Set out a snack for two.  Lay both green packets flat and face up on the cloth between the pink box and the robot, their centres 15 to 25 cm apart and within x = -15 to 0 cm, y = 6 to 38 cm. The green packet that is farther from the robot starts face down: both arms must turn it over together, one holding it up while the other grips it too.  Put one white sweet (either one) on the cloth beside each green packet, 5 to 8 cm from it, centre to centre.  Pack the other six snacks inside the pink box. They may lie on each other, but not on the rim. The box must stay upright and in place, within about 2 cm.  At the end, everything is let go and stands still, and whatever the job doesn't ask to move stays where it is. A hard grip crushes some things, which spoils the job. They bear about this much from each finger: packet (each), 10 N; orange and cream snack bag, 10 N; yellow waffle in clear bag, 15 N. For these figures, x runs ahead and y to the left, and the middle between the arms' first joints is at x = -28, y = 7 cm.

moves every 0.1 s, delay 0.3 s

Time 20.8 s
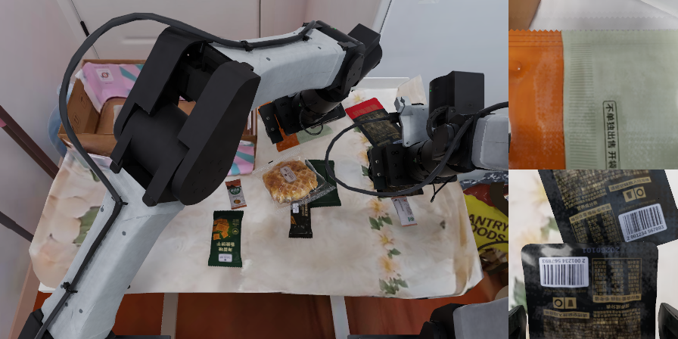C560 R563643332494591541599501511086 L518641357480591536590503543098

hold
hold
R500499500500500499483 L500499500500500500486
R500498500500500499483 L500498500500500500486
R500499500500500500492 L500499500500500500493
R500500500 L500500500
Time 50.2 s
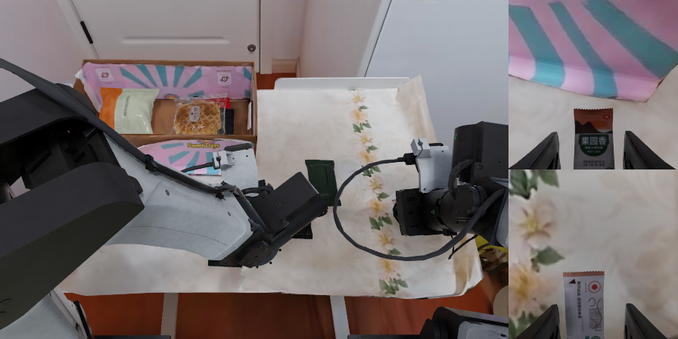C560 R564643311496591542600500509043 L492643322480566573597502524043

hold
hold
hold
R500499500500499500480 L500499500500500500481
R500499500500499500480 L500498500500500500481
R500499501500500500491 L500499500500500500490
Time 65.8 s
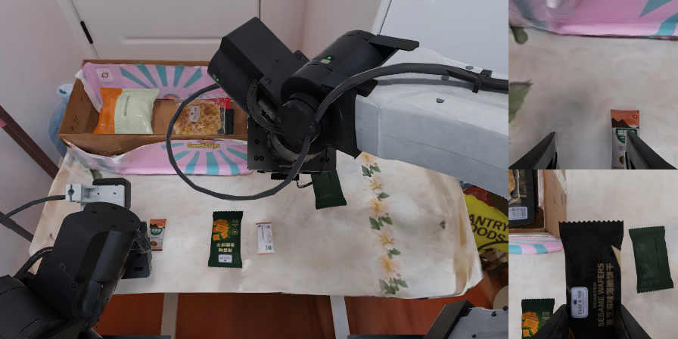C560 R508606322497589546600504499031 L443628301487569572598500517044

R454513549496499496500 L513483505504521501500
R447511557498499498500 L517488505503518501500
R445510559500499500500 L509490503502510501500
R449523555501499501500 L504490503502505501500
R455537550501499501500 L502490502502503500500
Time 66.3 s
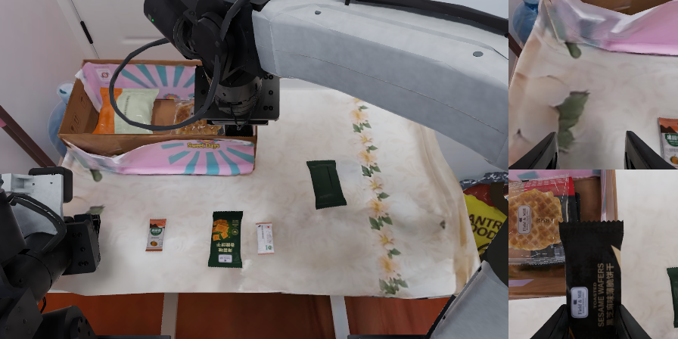C560 R490605339499590544600502500031 L439624300495568573600500506044

R477557528496500497500 L500493502
R495569510493500494500 L500496501
R506560499493500493500
R509551496494500494500
R509540496495500495500
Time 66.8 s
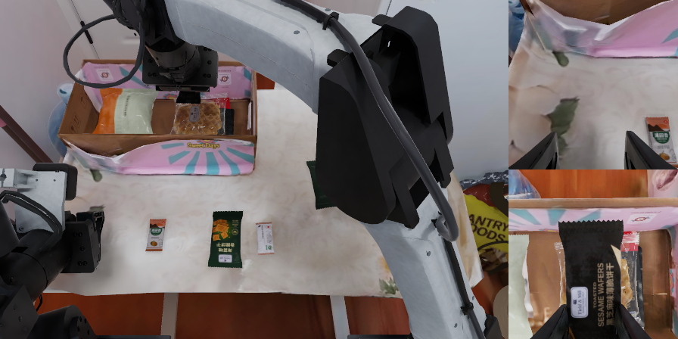C560 R473617356496589546600504500031 L440621301499567574600501501044

R508533496495500495500
R508527497495500495500
R507524498496500496500
R507525498496500496517
R507526498496500496517
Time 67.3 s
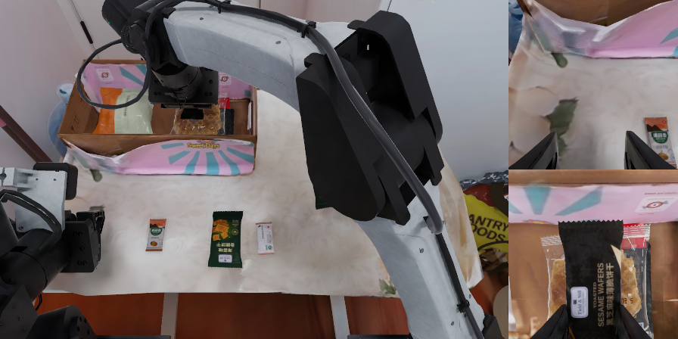C560 R474622356497589545600503500031 L440621301499567574600501501044

R506523498496500496508
R504517498497500497500
R503510498
R502508498
R502507499
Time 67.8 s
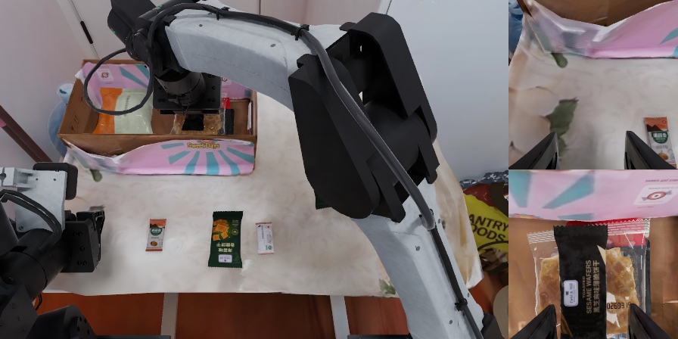C560 R475627355500590543600500500047 L440621301499567574600501501044

R501505500
R501504500
R501502500
hold
hold
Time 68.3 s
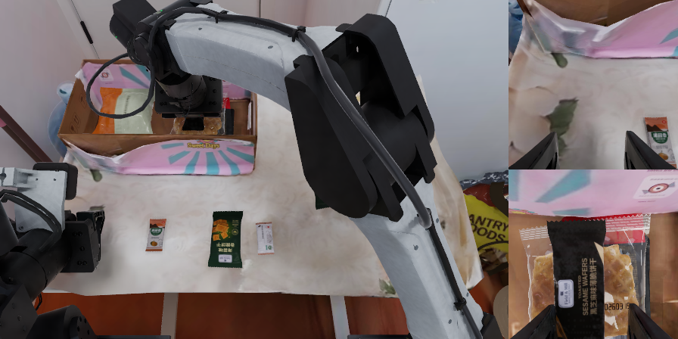C560 R475628355501591542600499500047 L440621301499567574600501501044

hold
R497474503502500502500
R494448506505500505500
R500444501505499505500
R509449494505499505500
R531454477503499503500
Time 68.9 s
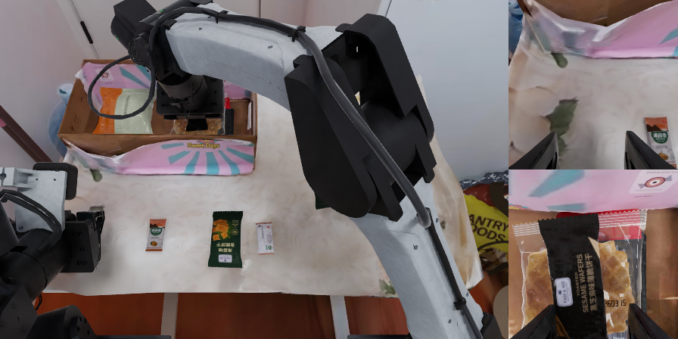C560 R476624355501591541600498500047 L440621301499567574600501501044

R546450466504498504500
R555454460505498505500
R559462457505498505500
R559477455504498504520
R558488456504497503520
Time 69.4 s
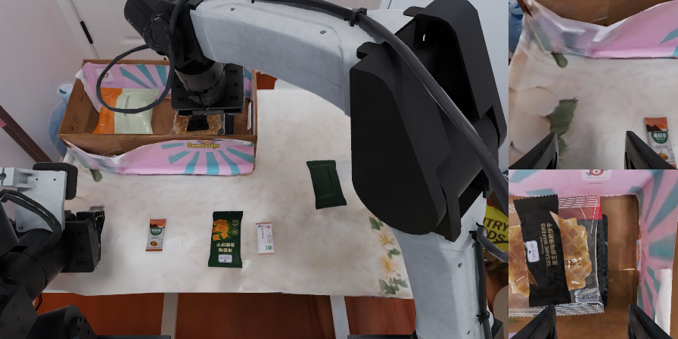C560 R489615345501591541600499501047 L440621301499567574600501501044

R556502457503497502509
R555512458503497502500
R551518462503497502500
R546519466503497502500
R532524480502497501500
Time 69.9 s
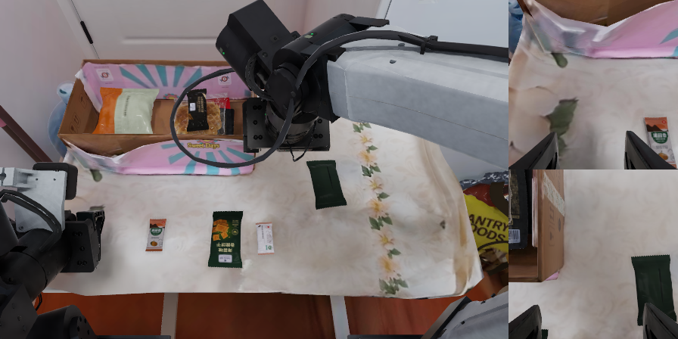C560 R518618324499590543600500502066 L440621301499567574600500501044

R521531491499498500500
R510532500498498499500
R505529503497498499500
R500516503
R499504501
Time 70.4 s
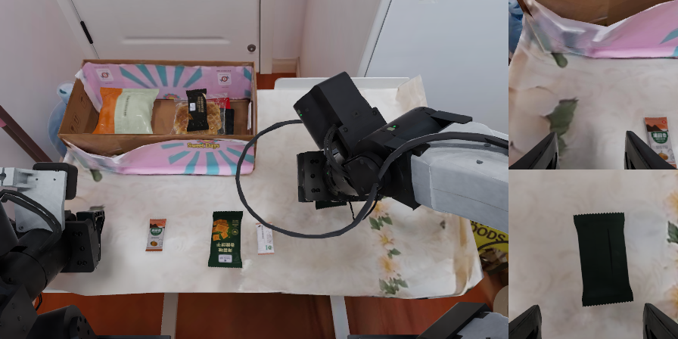C560 R530632318499591542600500503066 L440621301499567574600500501044

R498497501
R498495501
R498495501
R498495501
R498495501
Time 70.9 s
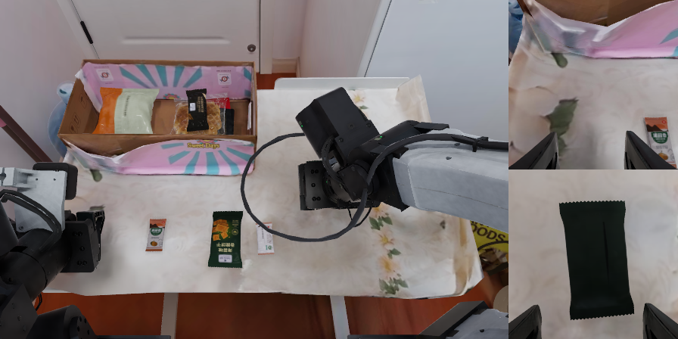C560 R531635318500592540600499504066 L440621301499567574600500501044

R498496501
R499496501
R499496501
R499498501
hold
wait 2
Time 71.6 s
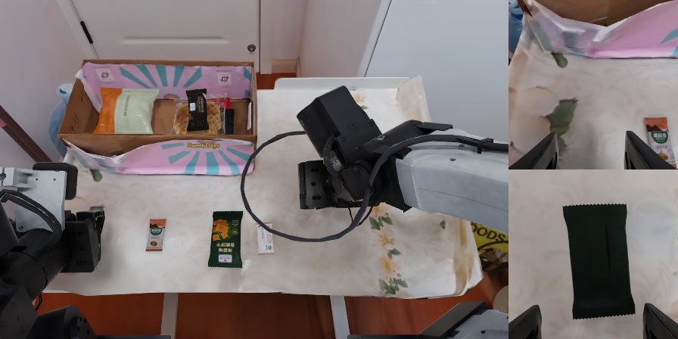C560 R530634318498591541600500504066 L440621301499567574600500501044

R503504501500496500500
R507507503500493500500
R507512504500492499500
R504514506500492499500
R501518505499494499500
R502524502496496498500
R503525499495498498500
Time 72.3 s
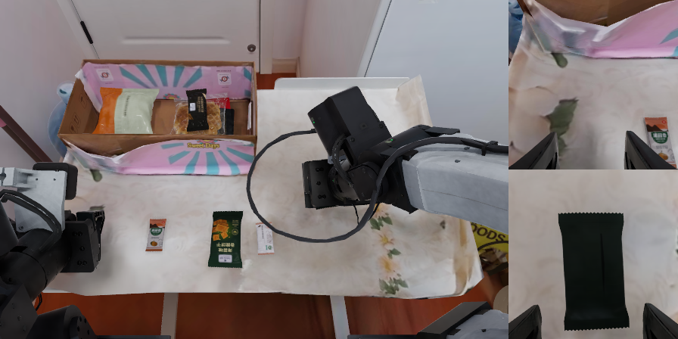C560 R532636321494589545600501510066 L440621301499567574600500501044

R503522498495499498500
R503514497496499498500
R502509497497500498500
R501506498
R502506498
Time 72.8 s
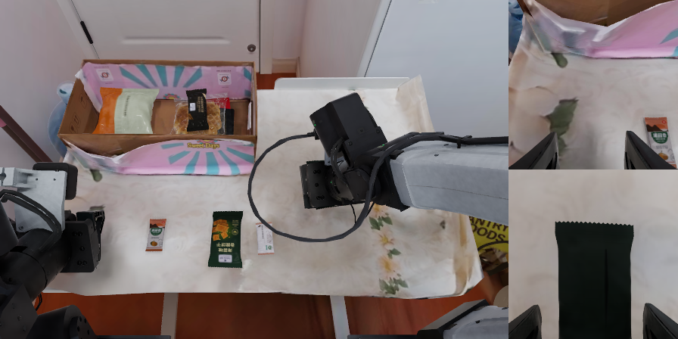C560 R532642323494590543599501513066 L440621301499567574600500501044

R502506498
R502506498
R502506498
R501504499
R501502499
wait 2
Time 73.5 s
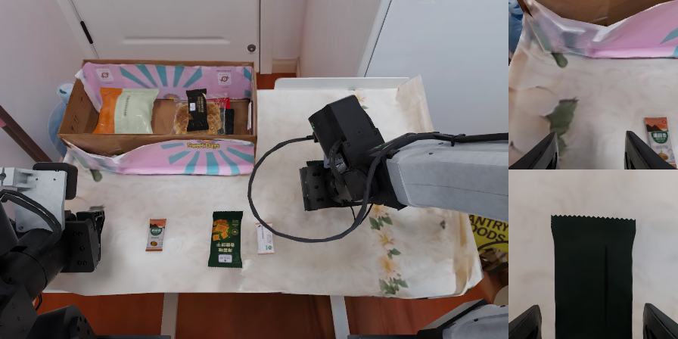C560 R532643323495591541599500513066 L440621301499567574600500501044

hold
R500499500500500500479
R500498500500500500479
R500499501500500500491
R500500501
R497478507503500502500
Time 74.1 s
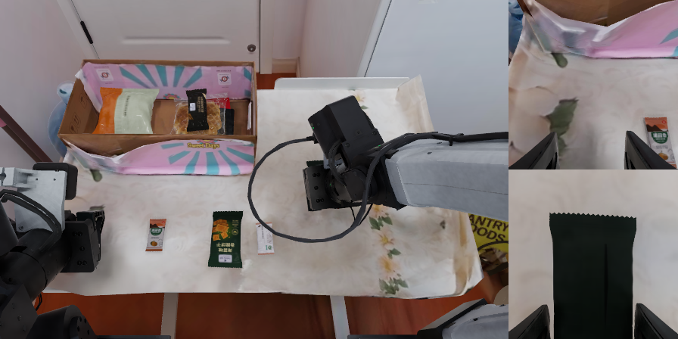C560 R532643322495591541599500513048 L440621301499567574600500501044

R493456514506500503500
R496456510505500502500
R497462508504500502500
R499479502
R498487504
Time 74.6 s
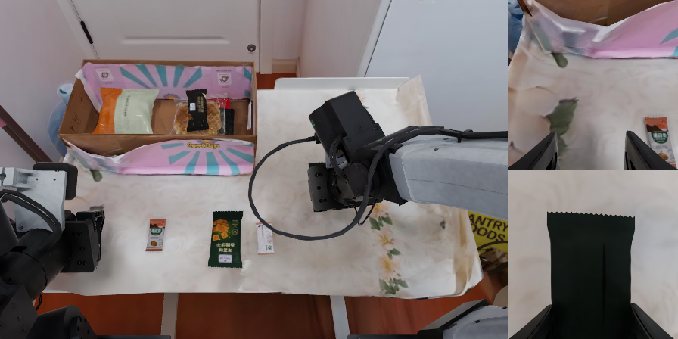C560 R532637322495592540599499513047 L440621301499567574600500501044

R496486509504500502500
R496486509505500502500
R496486509505500502500
R496486509505500502500
R497488508504500502500
R498492505503500502500
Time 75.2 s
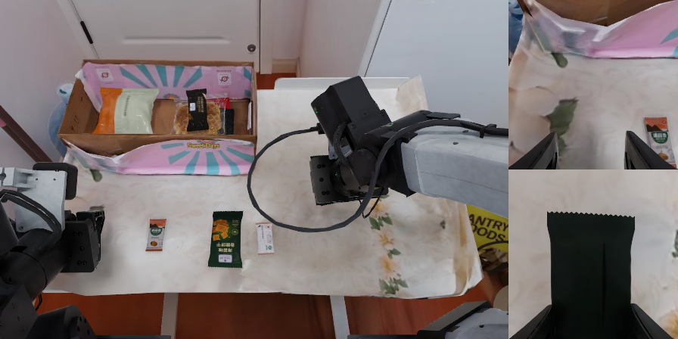C560 R533635321496592538599499513047 L440621301499567574600500501044

R499497502
hold
hold
hold
R496478506503500504500 L510487508499501491534
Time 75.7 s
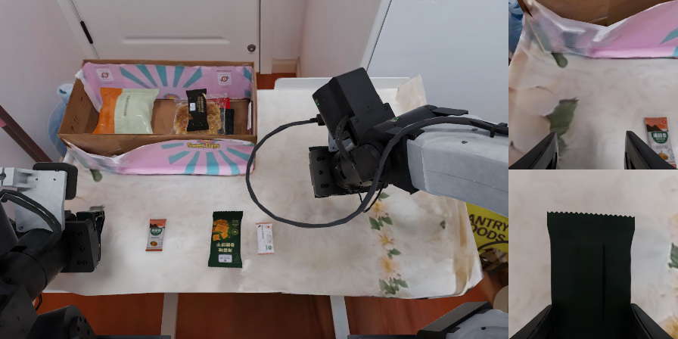C560 R532632323495591541599500513047 L440621301499567574600500501044

R491457512505501508500 L520473516498502482534
R478449511503502523500 L535466523496504469516
R467456506498502536500 L549466526495506458500
R466468497491502542500 L554471525492506454500
R464472494488501545500 L555471523491507453500
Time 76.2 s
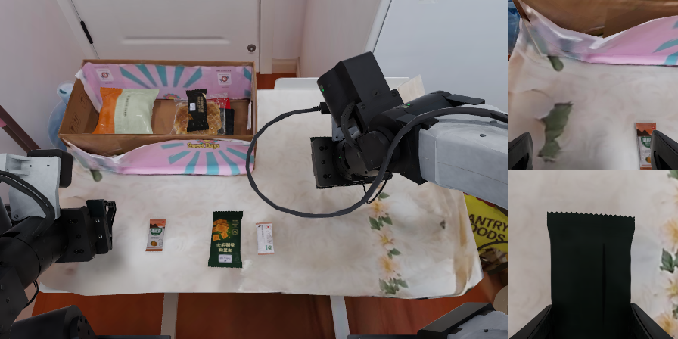C560 R530621326489588547599506512047 L443615305507569572599488502078

R464475491487502545500 L554469522490507453500
R464478489487503546500 L554467521490508453500
R465475489487502546500 L554465520490508453500
R468477487485502545500 L554464517490509453500
R469476487484501545500 L553470512487509453500
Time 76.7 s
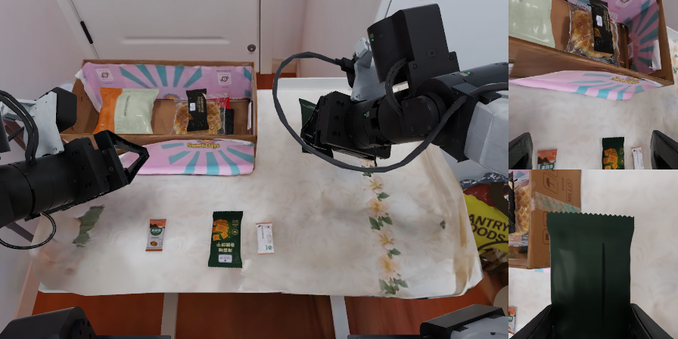C560 R521608330449573546583555504047 L459605317546562563579439502078

R470475487483501545500 L553476507482510453500
R473485483479500543500 L551483501478511454500
R475498481474499540500 L549491496474512456500
R476507479470497537500 L544504491471511463500
R476511480469497535500 L539515490468511470500
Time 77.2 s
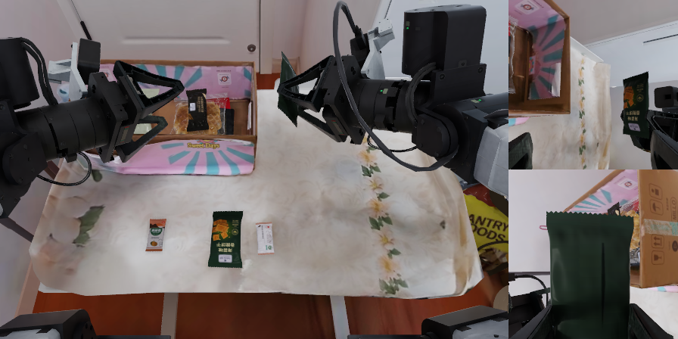C560 R510592333420533549540592504047 L477591331577529556536407498078

R481520482470495523500 L535520491472509481500
R489526485472496512500 L532519494478507490500
R494522489481497504500 L522514493486504495500
R494517490489496502500 L511507496493501498500
R494517490492496500500 L504502497
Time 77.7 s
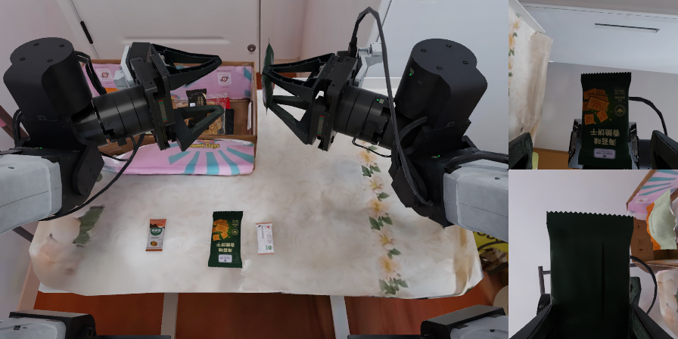C560 R505588331412507546501599487047 L492591332590511542503402518078

R494517490493496500500 L503502496
R496515492494497500500 L504502495
R498510496496498500500 L504502495
R499503498 L503502496
L501502496
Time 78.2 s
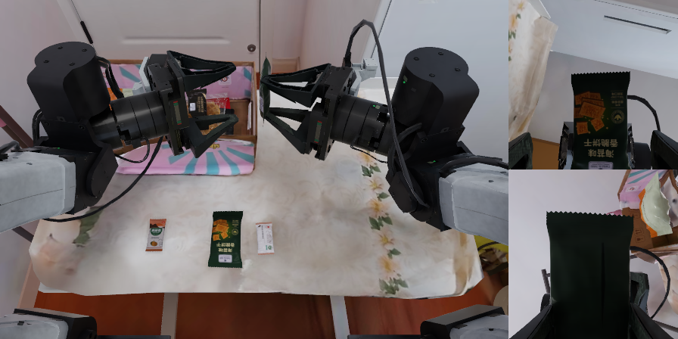C560 R503592328410510543500598478047 L494593332590511541501403524078

L501502497
L500502497
L500502497
L500501498
hold
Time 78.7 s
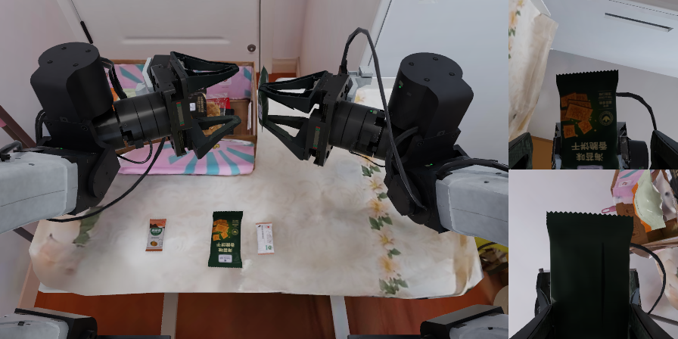C560 R503592328410510543500597477047 L495593332591511541501403524078

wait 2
L506500502
L512501504
L516502507
L517504511
L517503515
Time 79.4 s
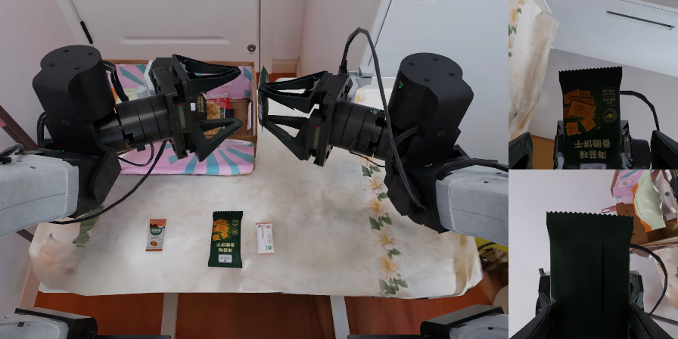C560 R503592328410510543500597477047 L497593330591511540502403523078

L517499517
L514495518
L512494516
L507493514
L504493512
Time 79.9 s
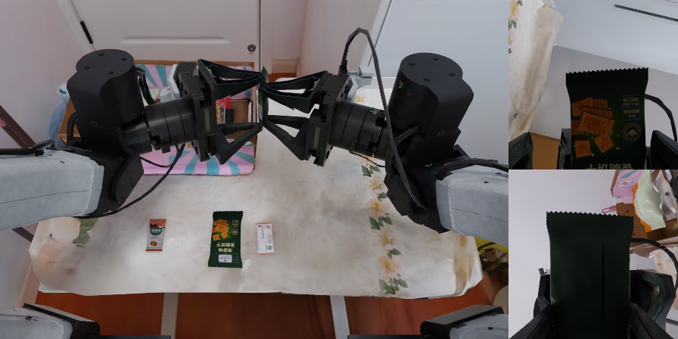C560 R503592328410510543500597477047 L504596332591513539503403525078

L502493511
L502493509
L502493509
L502493509
L502494507
